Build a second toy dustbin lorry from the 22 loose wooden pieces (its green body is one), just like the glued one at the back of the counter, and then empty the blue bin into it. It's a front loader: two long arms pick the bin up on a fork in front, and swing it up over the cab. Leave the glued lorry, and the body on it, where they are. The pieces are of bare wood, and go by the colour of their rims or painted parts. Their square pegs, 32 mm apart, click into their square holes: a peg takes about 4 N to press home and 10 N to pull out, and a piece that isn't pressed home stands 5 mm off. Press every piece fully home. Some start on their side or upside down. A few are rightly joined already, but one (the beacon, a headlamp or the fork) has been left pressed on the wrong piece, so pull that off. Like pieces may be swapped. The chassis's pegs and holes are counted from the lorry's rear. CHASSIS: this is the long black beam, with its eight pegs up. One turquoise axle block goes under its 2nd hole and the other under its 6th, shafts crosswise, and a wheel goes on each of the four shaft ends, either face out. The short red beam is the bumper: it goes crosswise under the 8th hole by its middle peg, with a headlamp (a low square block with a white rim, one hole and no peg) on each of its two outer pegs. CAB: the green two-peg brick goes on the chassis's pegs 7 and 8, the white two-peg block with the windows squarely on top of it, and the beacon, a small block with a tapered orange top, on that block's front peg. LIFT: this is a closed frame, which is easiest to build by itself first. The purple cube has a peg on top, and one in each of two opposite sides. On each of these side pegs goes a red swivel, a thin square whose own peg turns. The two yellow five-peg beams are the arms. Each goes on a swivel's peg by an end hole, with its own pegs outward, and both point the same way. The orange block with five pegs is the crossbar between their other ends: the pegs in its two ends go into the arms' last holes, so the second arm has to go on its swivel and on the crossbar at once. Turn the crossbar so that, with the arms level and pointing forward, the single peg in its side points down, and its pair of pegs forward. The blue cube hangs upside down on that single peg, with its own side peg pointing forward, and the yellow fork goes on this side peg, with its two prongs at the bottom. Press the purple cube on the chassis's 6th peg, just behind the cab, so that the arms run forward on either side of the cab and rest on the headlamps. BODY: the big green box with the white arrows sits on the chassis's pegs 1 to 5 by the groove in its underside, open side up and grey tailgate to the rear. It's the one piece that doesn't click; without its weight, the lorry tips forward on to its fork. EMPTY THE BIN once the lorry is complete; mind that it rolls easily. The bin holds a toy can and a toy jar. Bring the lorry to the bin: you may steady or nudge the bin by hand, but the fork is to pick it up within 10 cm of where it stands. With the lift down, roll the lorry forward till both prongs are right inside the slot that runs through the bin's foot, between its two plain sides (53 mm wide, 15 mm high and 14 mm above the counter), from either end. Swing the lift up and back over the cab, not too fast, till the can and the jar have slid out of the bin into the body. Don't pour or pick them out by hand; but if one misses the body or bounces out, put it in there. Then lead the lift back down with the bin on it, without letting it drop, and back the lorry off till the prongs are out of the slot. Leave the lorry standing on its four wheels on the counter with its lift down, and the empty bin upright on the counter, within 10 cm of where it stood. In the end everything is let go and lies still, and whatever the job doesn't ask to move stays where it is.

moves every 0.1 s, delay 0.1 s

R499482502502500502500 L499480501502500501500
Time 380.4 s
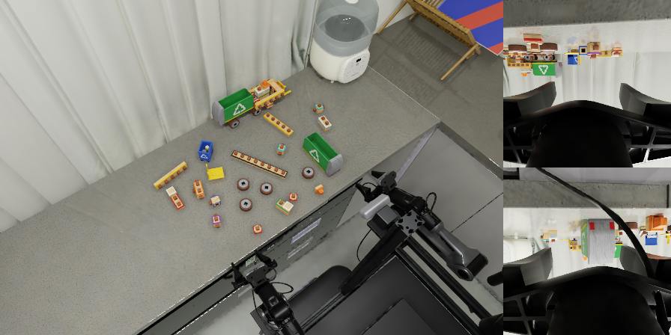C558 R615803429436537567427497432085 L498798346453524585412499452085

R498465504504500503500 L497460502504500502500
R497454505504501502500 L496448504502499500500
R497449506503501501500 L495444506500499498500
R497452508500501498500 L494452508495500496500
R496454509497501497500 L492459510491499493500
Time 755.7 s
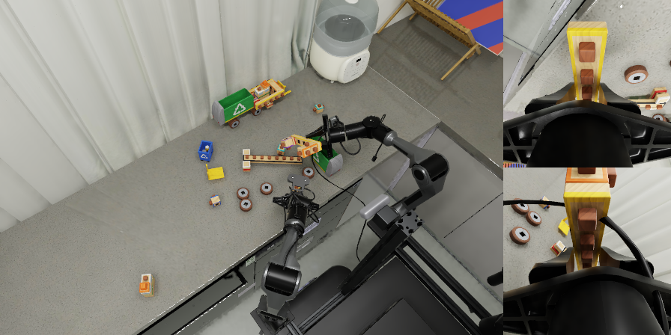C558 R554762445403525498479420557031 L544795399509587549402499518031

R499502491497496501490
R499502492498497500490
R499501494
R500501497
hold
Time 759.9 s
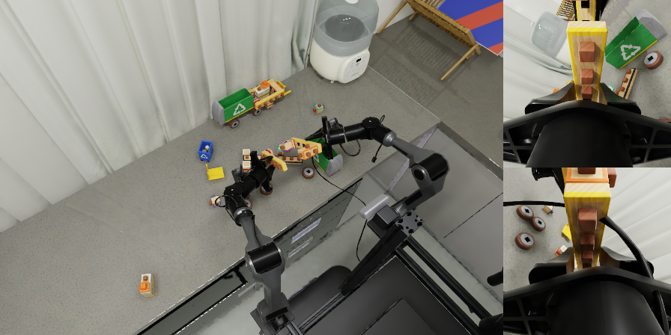C558 R554763443403524495477422558031 L523767426553523581535581453031

L511483492504505490490
L510484493504505491490
L508486494504504494490
L506490495503503496490
L504494497502502498490
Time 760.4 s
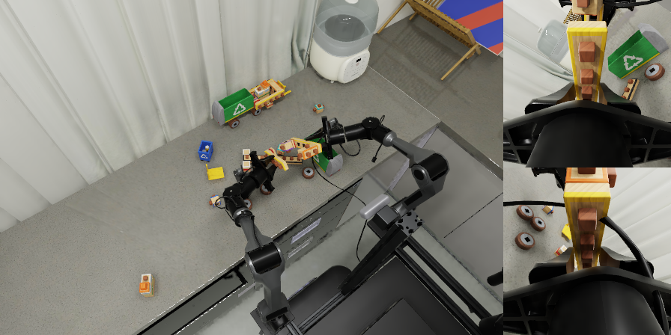C558 R554763443403524495477422558031 L525764425558516580541579455031

L503496498
L501498499
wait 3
L503501502
L506502504
L508503506500501499490
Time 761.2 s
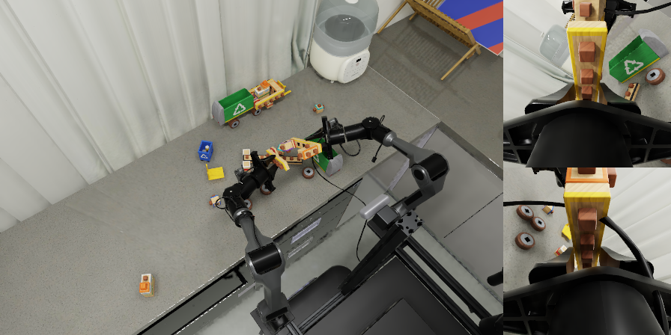C558 R554763443403524495477422558031 L526763425559515580541579455031

L507504506
L506505507
L506505508
L506505508
L503505507
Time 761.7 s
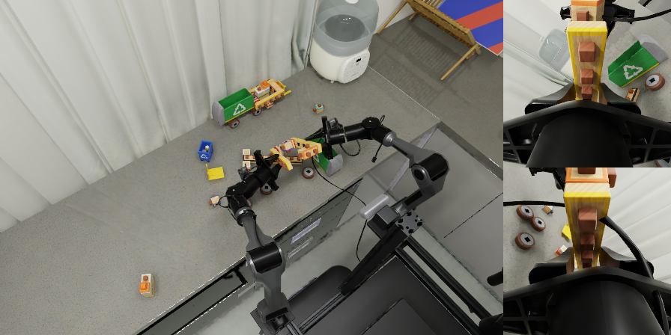C558 R554763443403524495477422558031 L529763426560514579541579455031

L500504506
L499504506
L499504505
L499503505
L499502504
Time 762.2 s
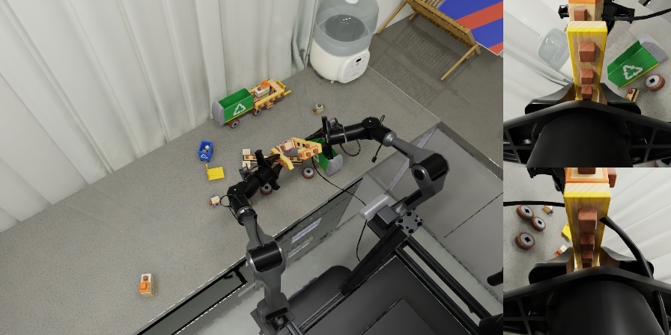C558 R554763443403524495477422558031 L529764426560514579542579454031

L500500503
hold
hold
hold
hold
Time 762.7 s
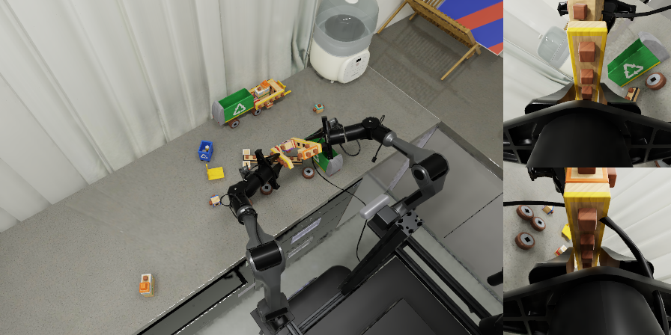C558 R554763443403524495477422558031 L529764427559514579542579455031

L500498500
L501496499
L501494499
L501493499
L502492499
L502492498
L503492497
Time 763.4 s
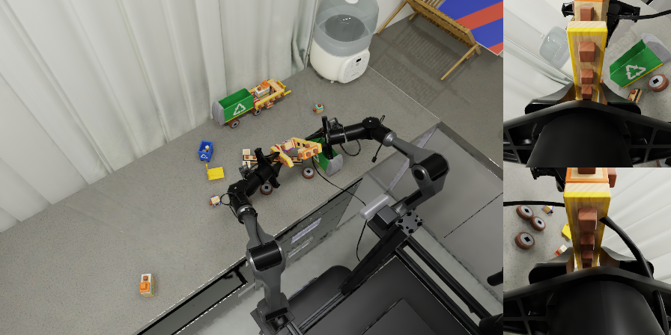C558 R554763443403524495477422558031 L529762428559514580543578454031

L503491497
L503491497
L503492497
L504491498499500504490
L506490498497499508490
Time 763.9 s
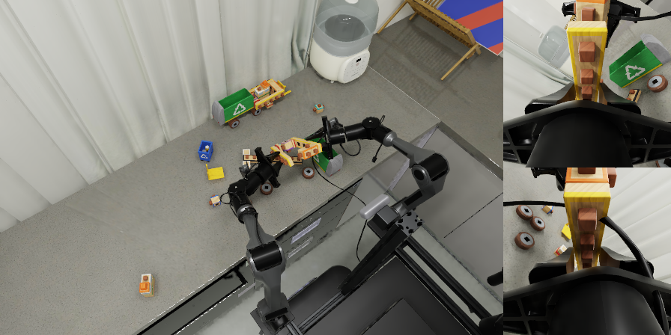C558 R554762443403524495477422558031 L529762428559516579542578453031

L507488499496499511490
L507488500495499512490
L507489500495498512490
L507489501495498512490
L507489502495497512490
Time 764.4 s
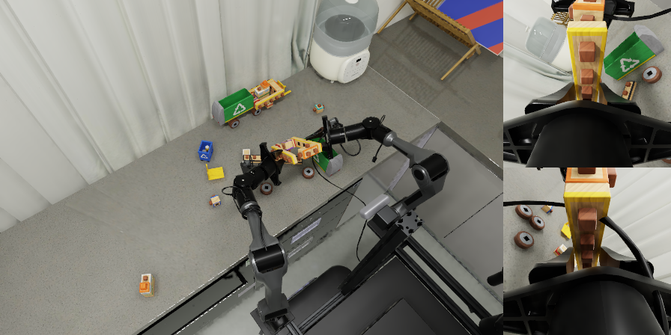C558 R554762443403524495478422558031 L532760428555531578531579447031

L506490503495497512490
L503493502497497509490
L501494502500497505490
L500497503501498503490
L500499504502498502490
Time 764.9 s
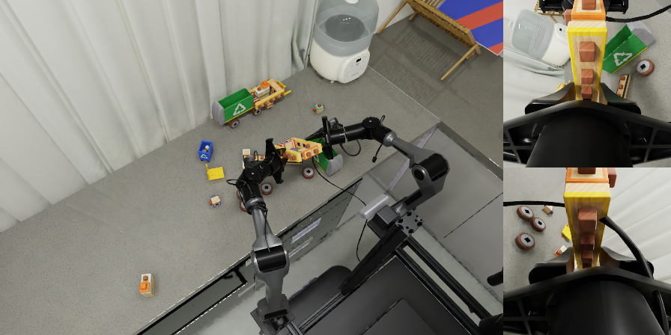C558 R554762443403524494477422558031 L533759429551541575524578442031

L500500504501498501490
L499501505499497500490
L500501505
L499500505499497499490
L499500503501498501490
L500502502503498503490
L500502502504498503490
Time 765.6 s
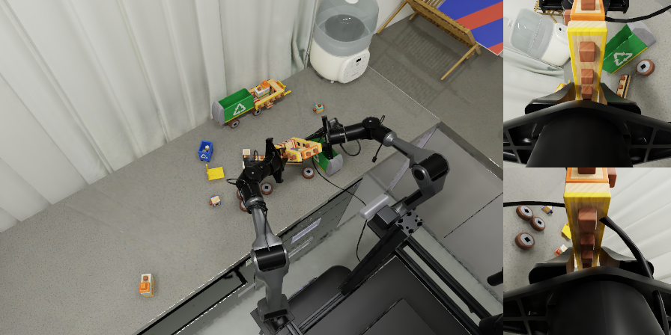C558 R554763443403524495477422559031 L534759429552541575524578442031

L500503501505498504490
L500501501505498504490
L500501501504498503490
L500500502501498502490
L500498503499498501490
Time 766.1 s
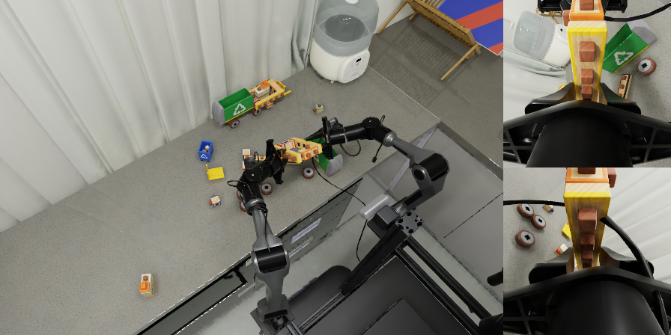C558 R554763443403525495477421557031 L534760429551539576523579444031

L501498503499497502490
L502498504499496503490
L502499504500496503490
L501499503501497503490
L501500502501498503490
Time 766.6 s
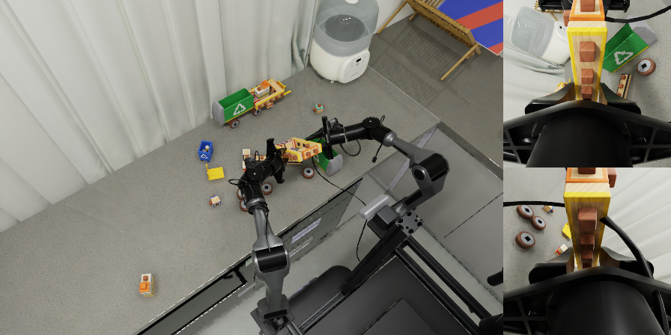C558 R554763443403525495477422559031 L534759429550541577525578442031

L501500502501498503490
L501500502501498503490
hold
hold
hold
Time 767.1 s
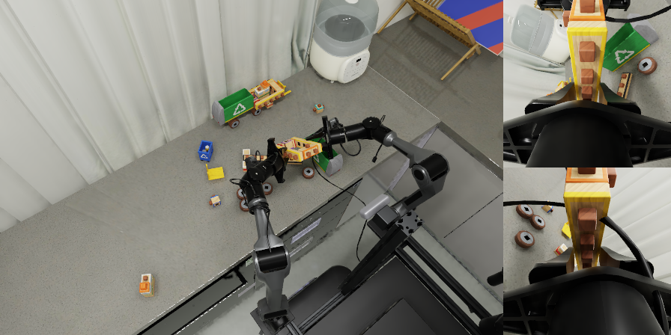C558 R554763443403525495477422558031 L534759430548542577524578443031

hold
hold
hold
R498496493498497502490 L507501499500502498490
R497493487498495503490 L514501498499504497490
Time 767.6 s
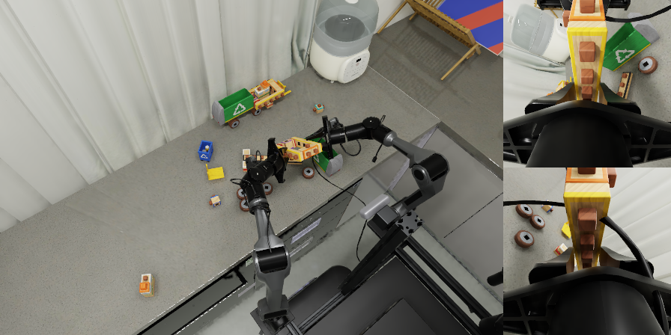C558 R554763443403524495477422558031 L535759430548542577524579443031

R495489480497492504490 L519504498498505497490
R492485473496490506490 L524507499497506496490
R493486474496490506490 L523508498497505495490
R493487475496491505490 L521509497497504493490
R493487476496491505490 L519507498497506497490
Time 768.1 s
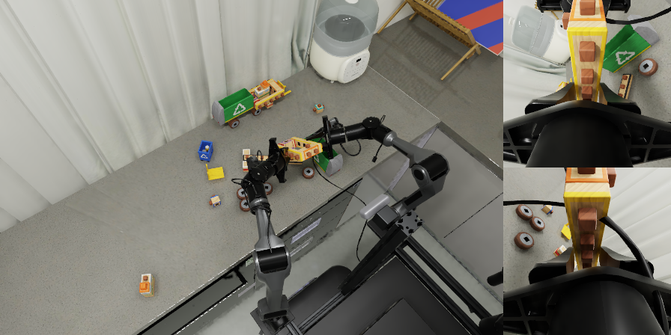C558 R554762443403524494478421558031 L536759430548541578524579444030

R493487476496491505490 L518504500498508500490
R493487476496491505490 L518504500497507498490
R494488475496491504490 L519507498497505496490
R496492480497493503490 L516506497497505496490
R497495485497494502490 L512504496498504496490
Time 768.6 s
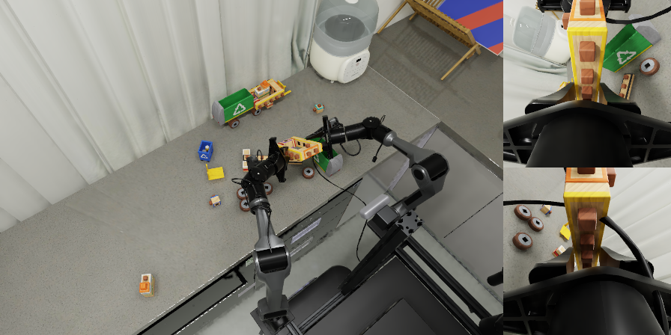C558 R554762443403523495478421558031 L535759430548541578523579444030

R497493481497492503490 L515503495497505495490
R497490476496491504490 L517502494497506495490
R497490477496491503490 L517503493497505493490
R496491477496491503490 L517503493497504491490
R496491478496491503490 L516502495497506495490
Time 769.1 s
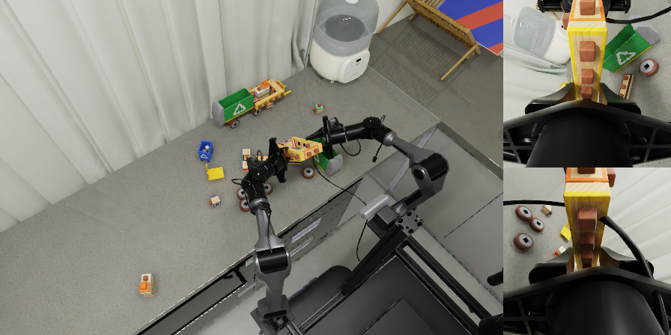C558 R554762443403523493478422558031 L536759429548540578525579444030

R496490479497492504490 L516500497498509500490
R496490480497492504490 L516500497498508498490
R496491480497492503490 L516502496497506496490
R496493483497494502490 L514504497498504496490
R496495487498496501490 L512505499498503497490
